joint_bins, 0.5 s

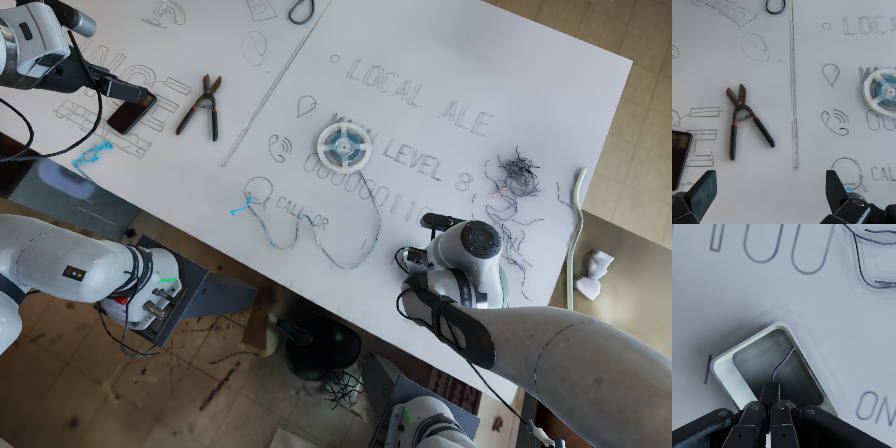R joints -6 8 29 -154 -10 160 17, 368 -244 61, -1 0 -100, 25 -97 0, 3. L joints 8 -64 4 -163 -1 127 12, 346 476 401, 47 0 -88, -2 -100 -1, 89. Camera 169 -73 943, 21 11 -97, 46 -89 0

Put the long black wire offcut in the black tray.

135 133 126 134 124 126 146 0 128 128 128 128 128 128 128 255
